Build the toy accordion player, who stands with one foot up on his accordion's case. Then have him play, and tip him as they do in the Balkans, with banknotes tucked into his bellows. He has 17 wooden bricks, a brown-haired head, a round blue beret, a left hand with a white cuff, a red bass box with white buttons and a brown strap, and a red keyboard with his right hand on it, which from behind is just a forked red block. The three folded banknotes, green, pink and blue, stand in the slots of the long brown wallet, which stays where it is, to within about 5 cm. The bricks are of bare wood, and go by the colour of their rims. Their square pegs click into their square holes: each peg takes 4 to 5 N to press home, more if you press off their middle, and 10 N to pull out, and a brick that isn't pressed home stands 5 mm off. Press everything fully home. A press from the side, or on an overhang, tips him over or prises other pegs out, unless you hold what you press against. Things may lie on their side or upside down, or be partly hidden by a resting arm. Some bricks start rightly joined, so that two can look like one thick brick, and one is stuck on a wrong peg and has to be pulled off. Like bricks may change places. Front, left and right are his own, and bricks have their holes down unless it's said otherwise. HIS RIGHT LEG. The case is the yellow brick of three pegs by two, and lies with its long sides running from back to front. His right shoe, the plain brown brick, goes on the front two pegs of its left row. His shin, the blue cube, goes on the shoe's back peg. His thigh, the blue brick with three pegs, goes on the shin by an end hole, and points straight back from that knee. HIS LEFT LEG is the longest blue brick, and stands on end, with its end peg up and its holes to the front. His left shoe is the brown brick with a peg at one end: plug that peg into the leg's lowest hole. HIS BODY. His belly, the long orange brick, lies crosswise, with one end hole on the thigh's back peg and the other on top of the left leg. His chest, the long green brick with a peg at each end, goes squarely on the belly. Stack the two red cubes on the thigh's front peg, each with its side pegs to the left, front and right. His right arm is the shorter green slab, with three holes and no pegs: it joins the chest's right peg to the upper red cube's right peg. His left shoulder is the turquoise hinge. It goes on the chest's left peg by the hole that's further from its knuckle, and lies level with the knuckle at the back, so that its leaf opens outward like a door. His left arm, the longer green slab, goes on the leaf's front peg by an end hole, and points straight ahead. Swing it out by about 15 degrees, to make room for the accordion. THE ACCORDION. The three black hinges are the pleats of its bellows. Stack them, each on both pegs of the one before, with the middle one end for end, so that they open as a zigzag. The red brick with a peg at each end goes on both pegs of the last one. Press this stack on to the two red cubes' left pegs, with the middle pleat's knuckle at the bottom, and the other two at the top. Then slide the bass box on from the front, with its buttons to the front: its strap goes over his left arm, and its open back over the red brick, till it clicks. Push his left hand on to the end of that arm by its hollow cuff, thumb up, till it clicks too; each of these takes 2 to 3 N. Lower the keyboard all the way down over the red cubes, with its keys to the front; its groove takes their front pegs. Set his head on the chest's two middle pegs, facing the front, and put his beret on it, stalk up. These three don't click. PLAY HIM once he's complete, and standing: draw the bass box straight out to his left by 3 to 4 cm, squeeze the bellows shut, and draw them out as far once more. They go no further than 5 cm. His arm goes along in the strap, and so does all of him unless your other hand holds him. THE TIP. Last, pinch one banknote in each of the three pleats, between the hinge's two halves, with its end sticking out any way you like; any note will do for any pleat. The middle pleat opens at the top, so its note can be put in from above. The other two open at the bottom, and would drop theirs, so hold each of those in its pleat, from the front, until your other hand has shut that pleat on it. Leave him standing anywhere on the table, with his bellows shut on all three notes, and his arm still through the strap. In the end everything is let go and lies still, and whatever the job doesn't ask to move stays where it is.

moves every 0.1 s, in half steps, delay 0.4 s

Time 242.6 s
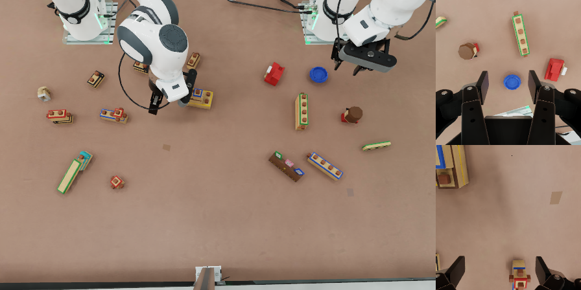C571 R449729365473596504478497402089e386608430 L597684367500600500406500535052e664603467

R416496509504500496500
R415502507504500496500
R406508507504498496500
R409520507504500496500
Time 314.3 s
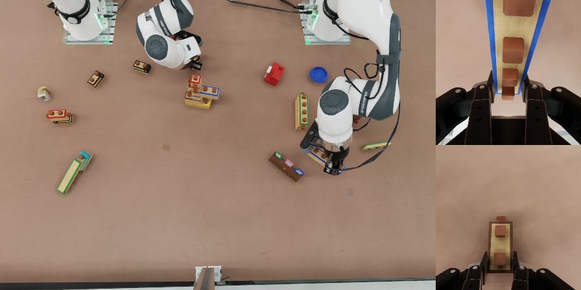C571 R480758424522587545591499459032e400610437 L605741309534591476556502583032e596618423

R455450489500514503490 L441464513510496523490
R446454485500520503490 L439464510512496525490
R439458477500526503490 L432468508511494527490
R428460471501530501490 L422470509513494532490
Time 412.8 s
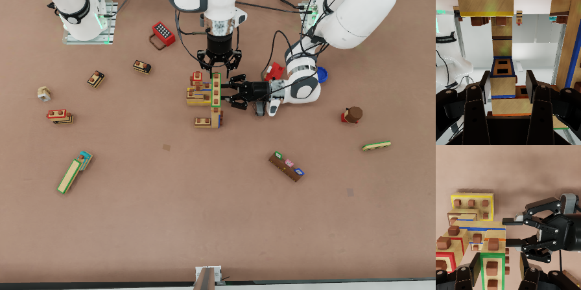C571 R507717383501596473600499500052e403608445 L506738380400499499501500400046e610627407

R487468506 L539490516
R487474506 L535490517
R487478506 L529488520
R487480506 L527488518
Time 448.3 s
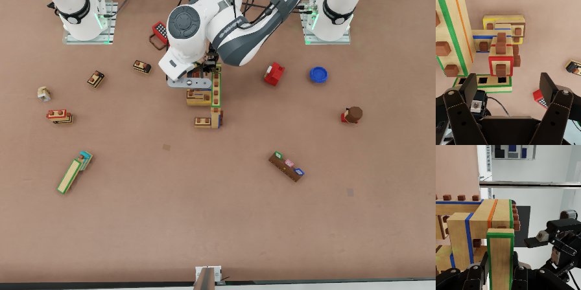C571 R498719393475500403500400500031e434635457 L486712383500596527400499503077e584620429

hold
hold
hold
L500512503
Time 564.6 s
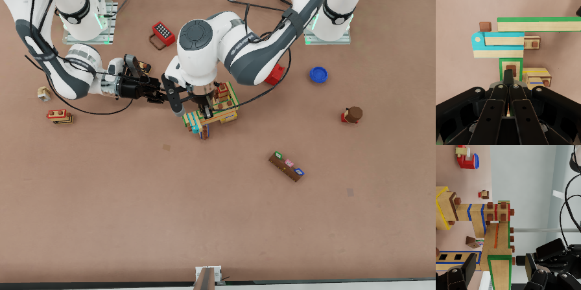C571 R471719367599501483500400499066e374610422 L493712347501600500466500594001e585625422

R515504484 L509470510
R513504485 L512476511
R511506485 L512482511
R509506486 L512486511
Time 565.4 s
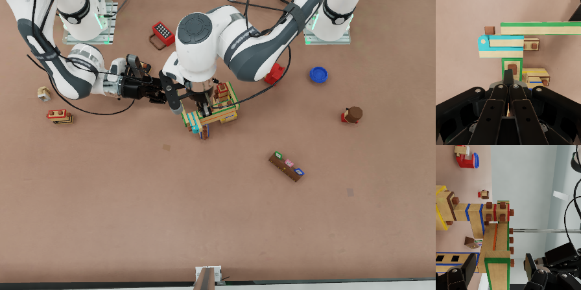C571 R473718367599501483501400499066e375610422 L492707347500600499466501594001e585625422

R508506485 L509490510
R508506488 L508492509
R508508490 L507498507
R506510495 L504502507
R503510497 L504504507
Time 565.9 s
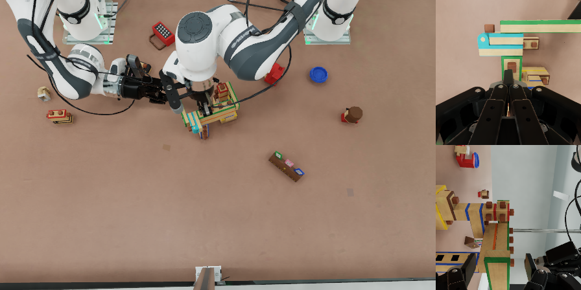C571 R473718366599501483501400500066e375610422 L493706347501600500466501594001e585625423

R503510497 L504506507
R501508499 L504506507
R501508499 L504506507
R501508499 L504506507
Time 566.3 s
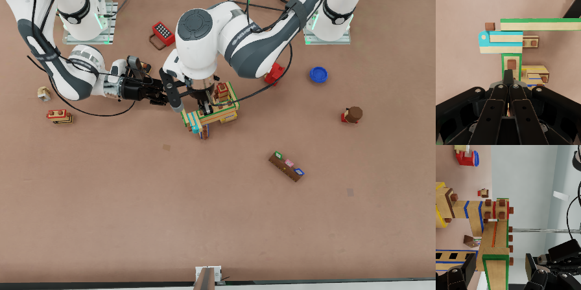C571 R473718365599501483501400500066e375610421 L493705347501600499466501594001e586624423

R501508499 L504506507
R501508499 L503504506
R503506497 L503502506
R501504499
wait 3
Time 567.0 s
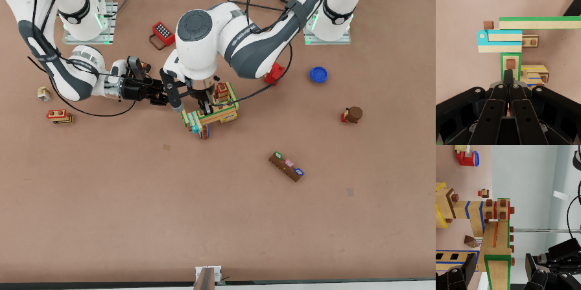C571 R473719365599501483501400500066e375611421 L493706348501600500466501594001e586624423

hold
hold
hold
hold
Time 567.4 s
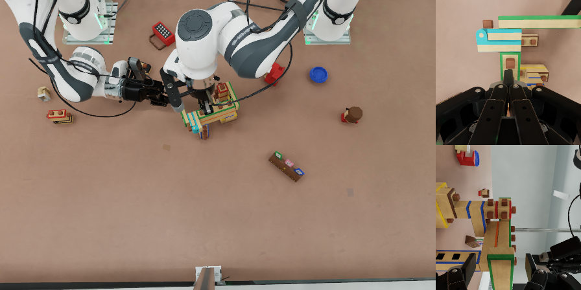C571 R474719365599501483501400499066e375611420 L493706348501600500466501594001e586624423

L499502496
L499502496
L499502496
hold
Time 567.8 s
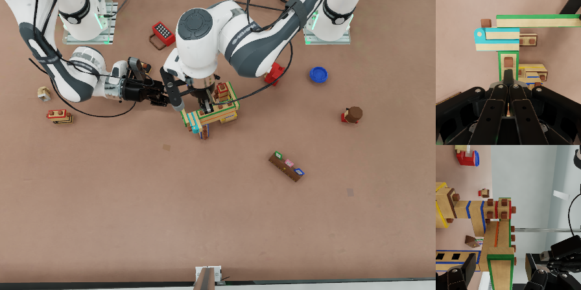C571 R474719365599501483500400499066e375611420 L493706349501600500466500594001e586623423

hold
R500498500500498500460
R500496500500498500460
R487498495500486500460
R475498490500474500460
R463500480501466499469
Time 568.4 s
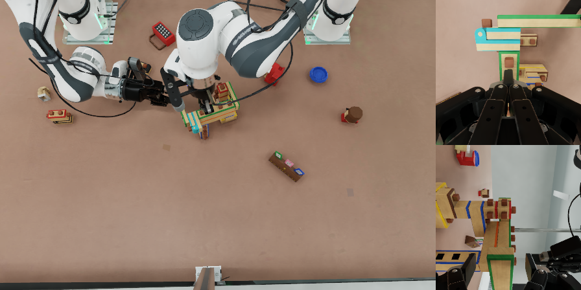C571 R474719365599501483500400499065e375611420 L493706348501600500466500594001e586623423

R460502474501464499469
R473502476503472497469
R479502476502476496490
R483502478500478497490
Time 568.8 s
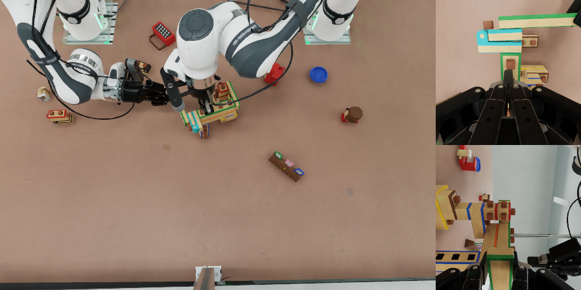C571 R471718364600502493502400500032e374612419 L493706348501600500466500594001e586623423

R480502481500478497490
R481500482501480499490
R482500484501482499490
R484500482501482499490
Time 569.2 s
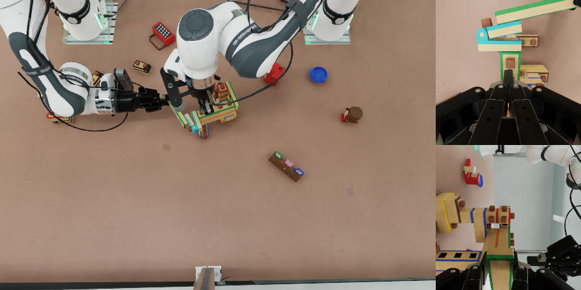C571 R468719361600501506501400500032e372616414 L493706348501600500466500594001e586623423

R482500484501482499490
R484500485501484499490
R488502489501488499490
R490502492501492499490
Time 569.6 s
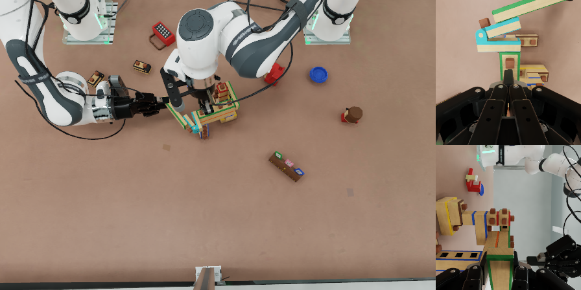C571 R466719359599501515501400500032e371618411 L493706348501600500466500594001e586623423

R492500494
R492500497
R490500498
R492500500
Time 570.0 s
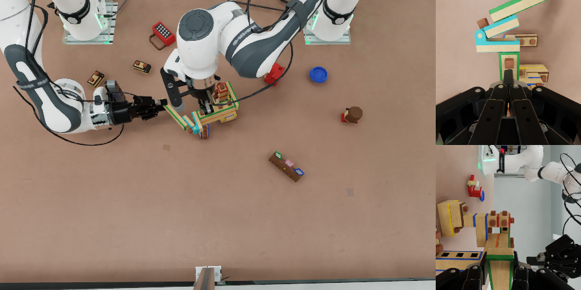C571 R465719358598501521501400500032e371620409 L493706348501600500466500594001e586623423

R492500500
R493500498
R493500498
R493500498
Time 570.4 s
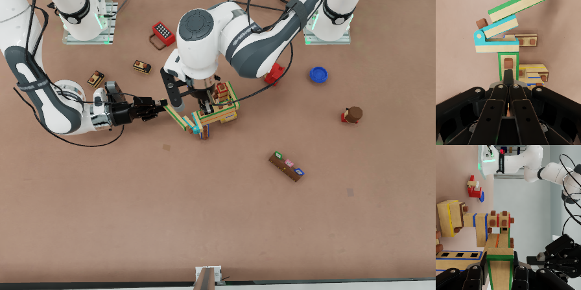C571 R464719358598501521501400500032e371621409 L493706348501600500466500594001e586623423

R493500498
R493500498
R496500498
hold
hold
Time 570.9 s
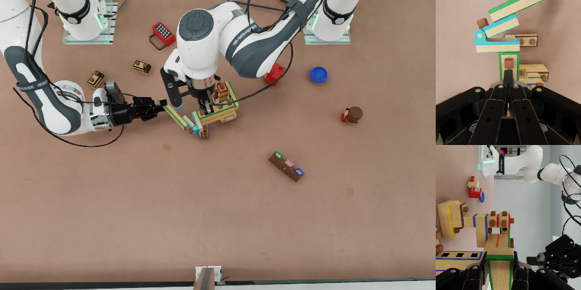C571 R464719358598501522501400500032e371621409 L493706348501600500466500594001e586623423

hold
hold
R499500499501500499514
R499500499501500499514
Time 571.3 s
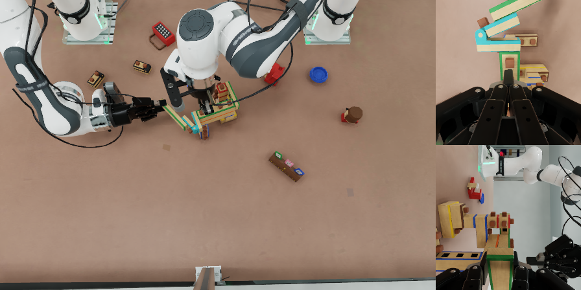C571 R464719358597501523501400499032e371621408 L493706348501600500466500594001e586623423

R499500499500500500514
R499502499500500500508
R501502501
R504502504
R504504504
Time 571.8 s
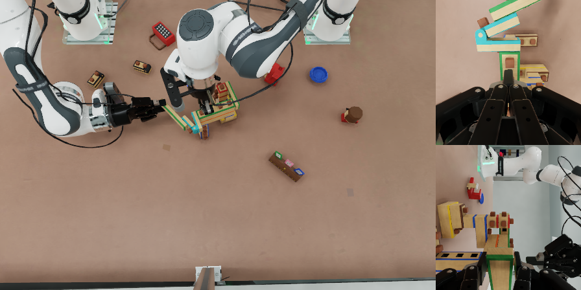C571 R463719357597500522500400499045e370622408 L493706348501600500466500594001e586623423

R504504504
R504504504
R504504504
R504504504
R484504501
R463502495
R434502490497498500500
R413500484494498500500
R412498483493498498500
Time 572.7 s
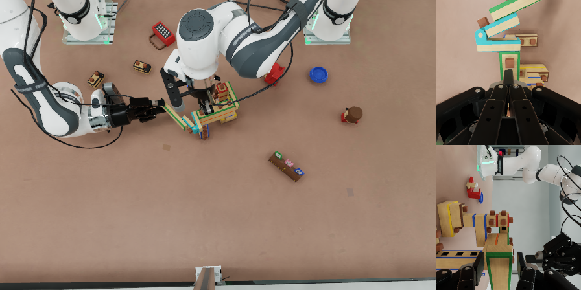C571 R463719357597500523501400499045e370622408 L493706348501600500466500594001e586623423

R411502494483490496500
R415506507472480496500
R441508510473482494500
R450510513468478494521
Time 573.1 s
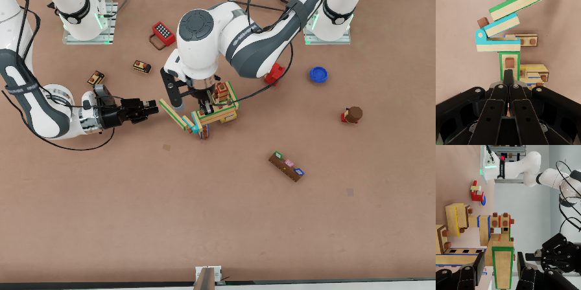C571 R452719356597501524501400500045e367622408 L493706348501600500466500594001e586623423

R451514520464474493521
R449514527457468491519
R445514526455468489505
R446512527455468489500
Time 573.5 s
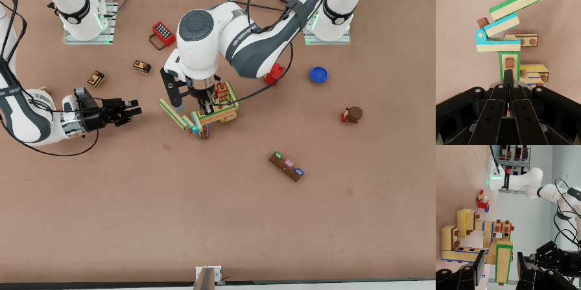C571 R440720357594503533500401511046e363623407 L493706348501600500466500594001e586623423

R449512527455468489500
R450512529454468491500
R453510529454466491500
R453510529454466488500
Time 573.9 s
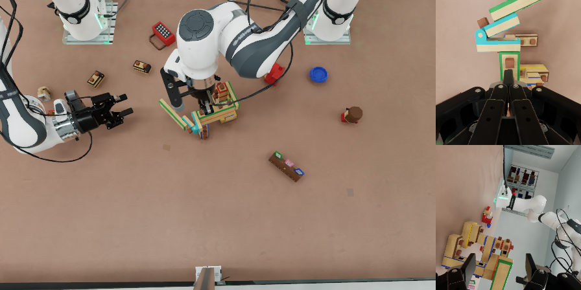C571 R431722362588509548494405530066e361625405 L493706348501600500466500594001e586623423

R455506530454466488500
R453506532454466488500
R452504533454466491500
R452500536454466491500
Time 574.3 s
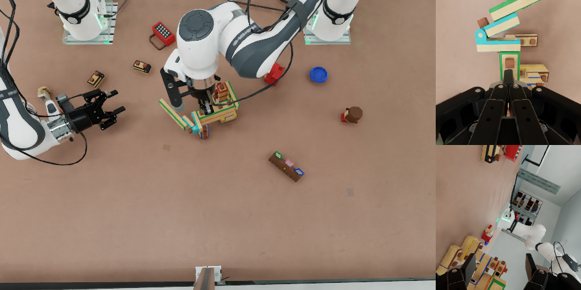C571 R422725367578518560484413547066e361625405 L493706348501600500466500594001e586623423

R453498534451468491500
R453500534451468491500
R454502539449468492500
R457504545449468492500
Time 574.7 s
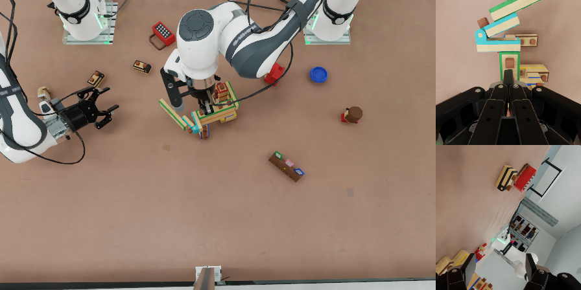C571 R414729372567528568471425559066e361624406 L493706348501600500466500594001e586623423

R458506549449466492500
R459506553449466492500
R458506555449466492500
R458506555449466492500
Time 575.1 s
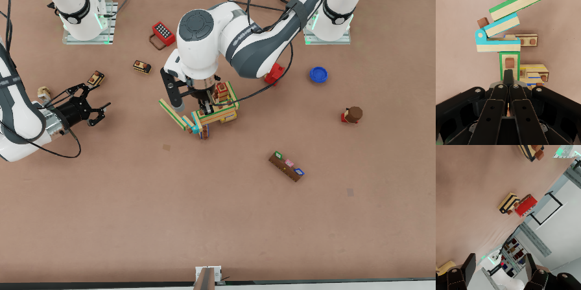C571 R405730375557540572457440568066e361620410 L493706348501600500466500594001e586623423

R456506556449464492500
R456504556449464492500
R456504556451464491500
R458506557451464491500
